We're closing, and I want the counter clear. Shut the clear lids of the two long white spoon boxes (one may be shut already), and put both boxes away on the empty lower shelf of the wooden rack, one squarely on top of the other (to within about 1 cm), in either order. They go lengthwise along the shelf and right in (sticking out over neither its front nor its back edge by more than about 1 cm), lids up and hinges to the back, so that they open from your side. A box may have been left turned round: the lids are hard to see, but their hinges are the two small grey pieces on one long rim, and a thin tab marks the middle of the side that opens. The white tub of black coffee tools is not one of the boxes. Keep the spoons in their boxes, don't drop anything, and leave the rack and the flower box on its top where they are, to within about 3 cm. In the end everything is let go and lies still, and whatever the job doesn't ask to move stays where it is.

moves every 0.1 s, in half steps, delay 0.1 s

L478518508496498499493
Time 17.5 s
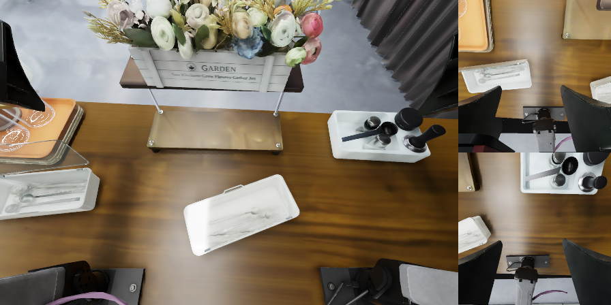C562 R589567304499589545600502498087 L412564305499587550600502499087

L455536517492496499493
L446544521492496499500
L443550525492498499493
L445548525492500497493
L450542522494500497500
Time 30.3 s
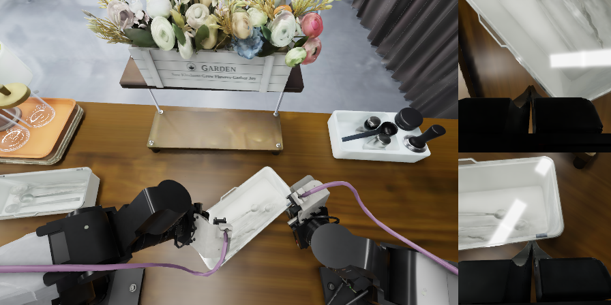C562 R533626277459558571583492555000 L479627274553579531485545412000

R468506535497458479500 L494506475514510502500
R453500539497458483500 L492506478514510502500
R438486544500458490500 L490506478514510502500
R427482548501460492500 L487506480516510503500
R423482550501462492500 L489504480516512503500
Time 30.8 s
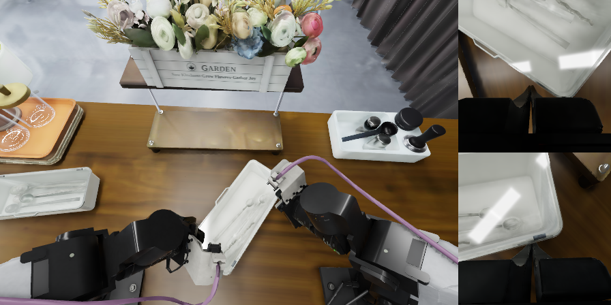C562 R529629287458565563571481567000 L478627268557575533479552417000

R417484547501462492500 L489504480518512503500
R414484542501464494500 L492502478518512503500
R415484536501466494500 L492502476518510503500
R422486529501470496500 L491502480517508505500
R429486522500474498500 L489504484515504505500
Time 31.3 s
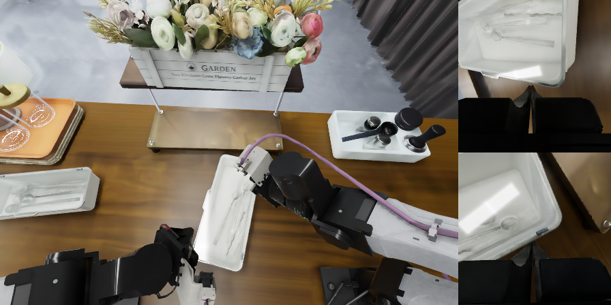C562 R516629297454569556557474578000 L478627261561571535471561427000

R447488511500480502500 L489504494509500506500
R450488506500482502500 L488504498507498505500
R451490504500482502500 L490504498508498503500
R449490503498482502500 L493506495508500503500
R451492500497482504500 L492506497505500505500
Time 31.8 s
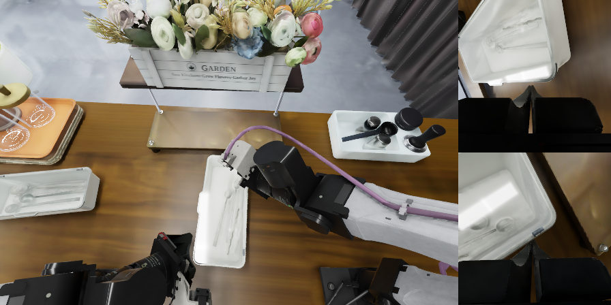C562 R511629300453569555552471581000 L477627259562569536469565430000

R454492498497484504500 L492506499505498505500
R454494494498484502500 L494504497506498503500
R452494496498484502500 L492504497506500503500
R456494495495484503500 L492506499
R465494494495486503500 L493504503
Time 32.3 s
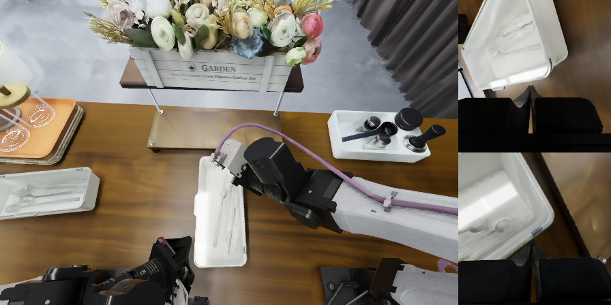C562 R507628301451569554548470582000 L477627258563568537468566432000

R471494491495488503500 L493506503
R473496491495490503500 L493506503
R473496491495490503500 L493506503
R473496491495490503500 L493506503
R477496490495490503500 L496506501
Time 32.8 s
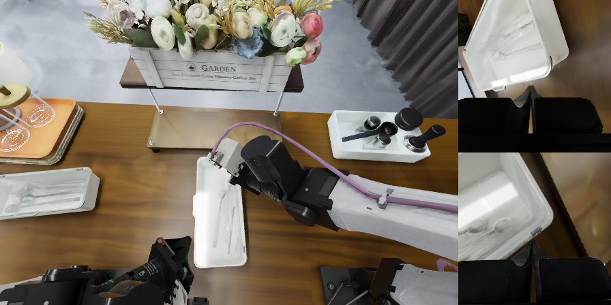C562 R505628301450569552546471584000 L477627258562568538468567433000

R485498491495494503500 L498504502
R491500494
R496500497
hold
hold
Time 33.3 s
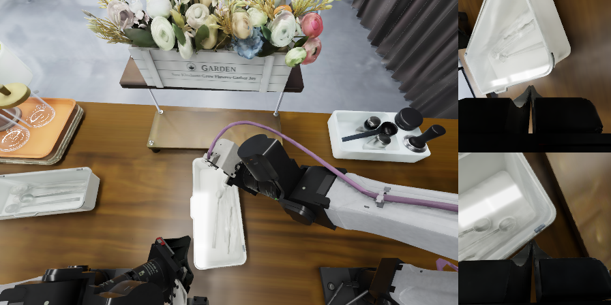C562 R504628300448569549545473585000 L476627258562569539468567433000

hold
hold
R485502504502496498500 L503500492504502501500
R470502507503492494500 L505502485506504501500
R456502509503486492500 L514502480510506500500
R452500510506482491500 L521500481513506498500
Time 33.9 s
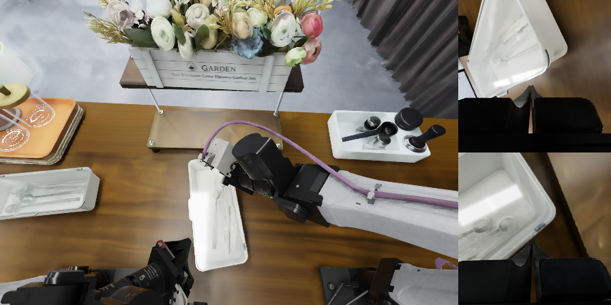C562 R498628301447571547540472587000 L478628255563568538464568436000

R455500513506480489500 L533498487516506499500
R459500513506480489500 L540496493516506499500
R465502512506478489500 L549494498518506499500
R469502513506478489500 L560488502519508497500
R473502514506476489500 L572482506521510497500
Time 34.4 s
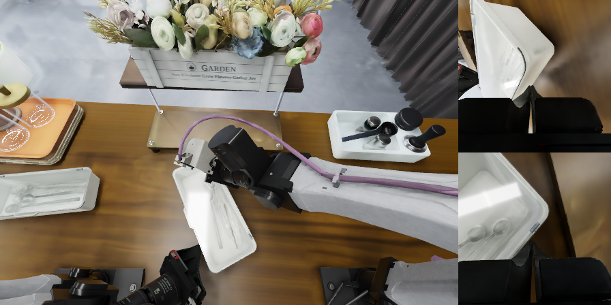C562 R490628304446573542526467591000 L485632254563566541460573444000

R475502516506476489500 L582474510521510497500
R477502518506476489500 L588470521521512495500
R480504521508476489500 L590470532521512495500
R481504525508476489500 L584472541522512500500
R483506526506476489500 L582476544520514501500
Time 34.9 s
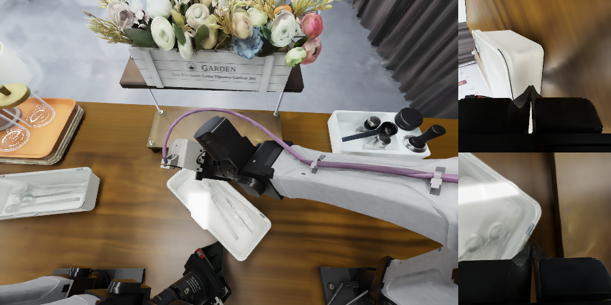C562 R484627307445575537511463592000 L498631257565562545457578454000

R480508525506476489500 L581476550520514499500
R478508525506478489500 L578478554520516499500
R472508522506478489500 L571480557520516499500
R464508518506478489500 L569480560520518501500
R457508515506478491500 L564480564520516501500
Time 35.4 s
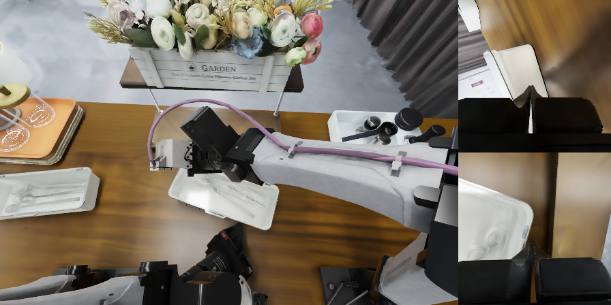C562 R477628311445578531494460591000 L509631270566557548454582466000

R452508510506480491500 L562478565518516501500
R465506502503484494500 L549478545513514498500
R484506497503490496500 L536478524509512497500
R521490506502494498500 L515466493505510495500
R548474516504496501500 L498454473503508492500
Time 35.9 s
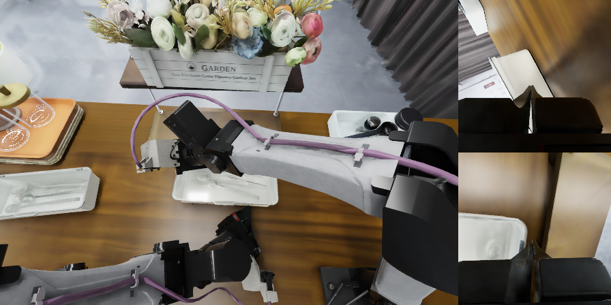C562 R472628312444578527485458590000 L512631276567556549450582473000

R558466518506496503500 L489448468502506490500
R577452513507496505500 L472442475500506488500
R582440506511494508500 L451444492498502487500
R583436500512492510500 L439444502498500487500
R585446490516490513500 L439448512496502485500
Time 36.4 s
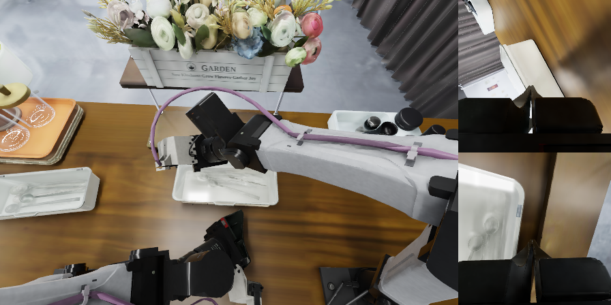C562 R485621312441576528483455588000 L503621273570553548453585474000

R587462480518488515500 L435458523494504485500
R590476471518488513500 L435468525494506485500
R589484465518488513500 L441476526494512485500
R588488462518486513500 L447484527494514485500
R586492460518486513500 L449492528494516485500
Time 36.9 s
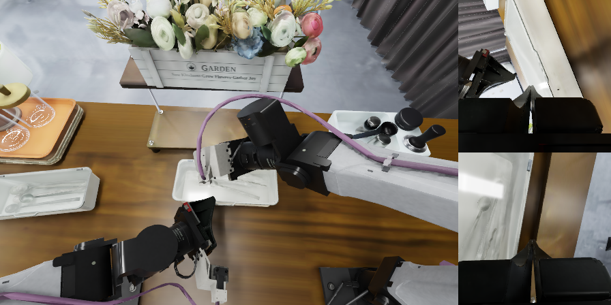C562 R500617307433567531482445581000 L488617281572548549462587469000

R586494460518486513500 L451494524494520485500
R584496458518486513500 L452492522494522485500
R582496457518484515500 L456490519496526485500
R580498459520482516514 L458488517497528483514
R578500459522482516508 L458488517497528481505
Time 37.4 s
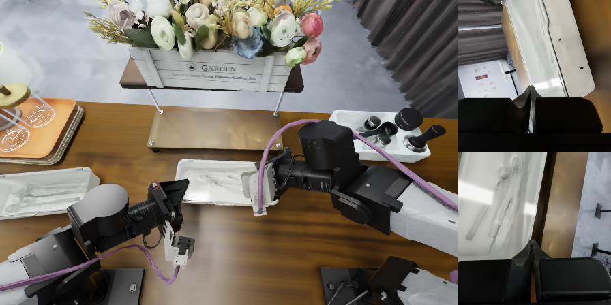C562 R517616299424557532483435574002 L471617291575545549470588463002

R572502458522480516505 L463486514499530482500
R563510466523478518518 L462494506498530475515
R557516475527474521521 L461496503499530469522
R543520477521474518512 L474488500503528468514
R535520475525472520526 L481488491506526466527
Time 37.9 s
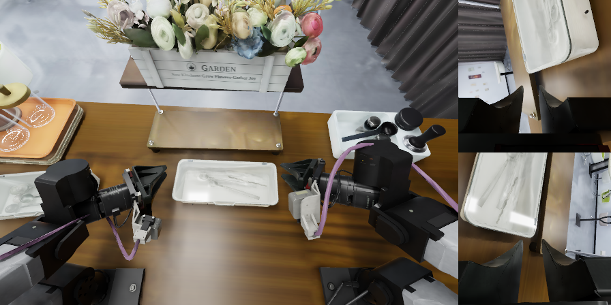C562 R532618296416544533485424563027 L457621298581539544481588457023

R530516481527472523526 L484488489508524467527
R528526476521474520515 L484494487507520469515
R506526475519476518509 L505498485506522475513
R490520478520478516508 L519498485507520481512
R486526475510484512505 L523502486503518484507
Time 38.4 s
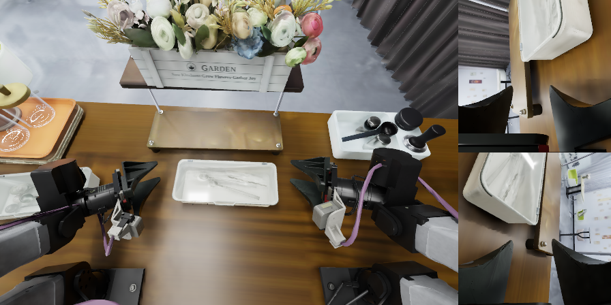C562 R536620296408527527488412546060 L453623298588526539491591459061

R492530476503490509500 L518506487498514487500
R494528479499492508500 L516508487496512487500
R493528481499494508500 L516506489498512489500
R495528481499496506500 L518508487496512489500
R494530477493496505500 L518504487496512489500
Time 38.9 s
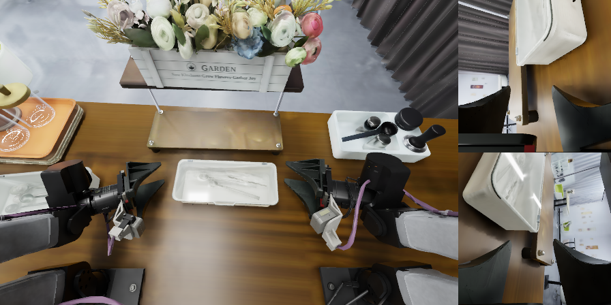C562 R534622297405521524490408537060 L455626298590524535493591458061

R496524477489498504500 L516500487498510489500
R499518480489500504500 L515496486497510491500
R501514480489500502500 L513496486497510491500
R501514480487500502500 L512494488497508491500
R503512480490500500500 L512490492501508494500
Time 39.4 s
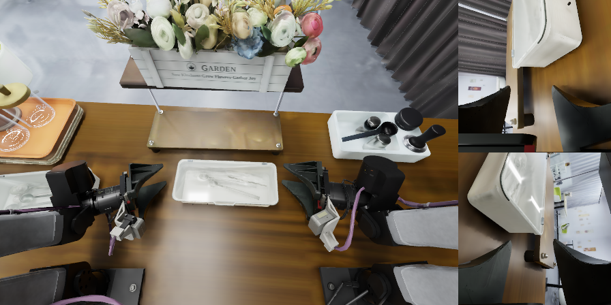C562 R533624296404519523490408538060 L455627298591523534493590457061

R503512482490500500500 L512490490499508494500
R502506486 L510492491499506494500
R503498494 L507490497503504496500
L502494498
hold
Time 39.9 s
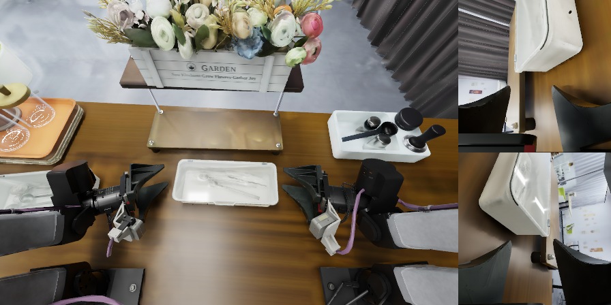C562 R533625294404520521490410542060 L457626297593520531495590457061

hold
L499498504
L499498504
hold
hold
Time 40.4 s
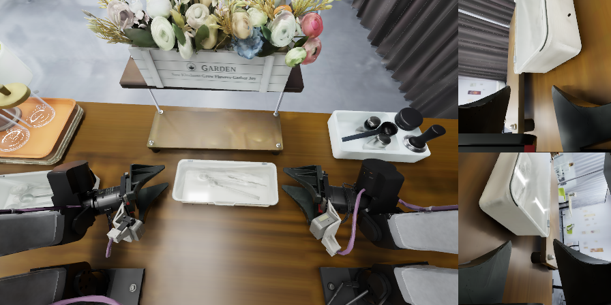C562 R533625293404520521490410542060 L457626296593520531495590456061

hold
R489502504502496502500 L519500507502510498500
R480504509501490504500 L540502513503522496500
R464510506497486504500 L553506511498528498500
R450504508498480502500 L555500511500528498500
R460500507498486502475 L537496508504518499475
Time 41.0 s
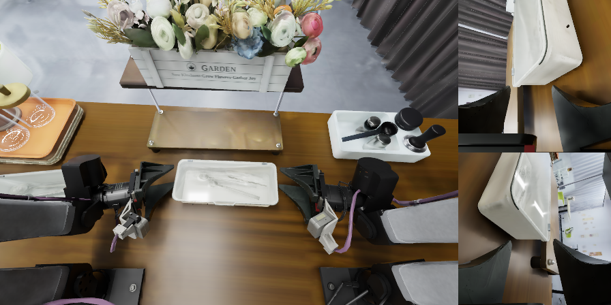C562 R528626294403518514489409540055 L465627297597519517489590458056

R476500508500492500475 L519500507502510498475
R487504504498498500486 L509500508502506498486
R483498503 L510500502498508498500
R481478503 L508478499498508498500
R477456502500494502500 L505458497500506498500
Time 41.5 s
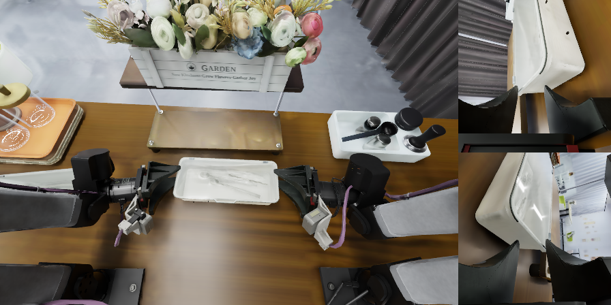C562 R528626295403519515489410542037 L466626298597520515488590458038

R473432502502492502500 L501432494505502497500
R470410509510492504500 L498412502511502494500
R470396519513498504500 L495398515513500494500
R469392525514502502500 L494394525511498494500
R474418522511500504500 L498418522511500494500
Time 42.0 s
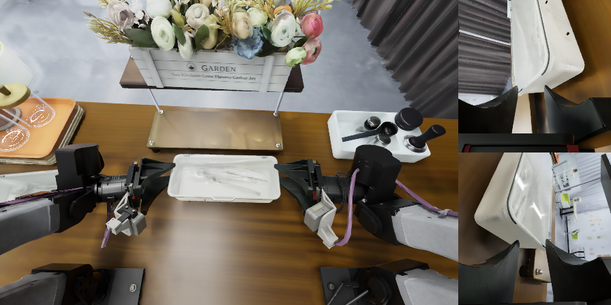C562 R526615296404521516488412545037 L464615298595523519488588454038

R479444517511498504500 L502444514509502493500
R481470507506494503500 L505468505503506492500
R481472503508494503500 L506472503503506492500
R481470503510492504500 L505470505505506493500
R481470505510492504500 L505470505507506493500
